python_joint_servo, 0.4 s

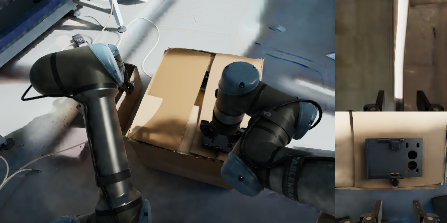R joints -35 -80 -133 -58 92 68, 306 -87 494, 0 0 -100, -22 -98 0, 44. L joints -75 -153 -76 -39 90 -151, 750 373 180, 1 3 -100, 24 97 3, 45. Camera 8 9 1158, 52 10 -85, 5 -99 -9
right.servo_j([-0.603, -1.388, -2.316, -1.005, 1.599, 1.190])
right.gripper.move(0.044)
left.servo_j([-1.307, -2.678, -1.326, -0.676, 1.572, -2.634])
left.gripper.move(0.045)

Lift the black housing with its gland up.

right.servo_j([-0.594, -1.507, -2.417, -0.785, 1.600, 1.199])
right.gripper.move(0.045)
left.servo_j([-1.307, -2.678, -1.326, -0.677, 1.572, -2.635])
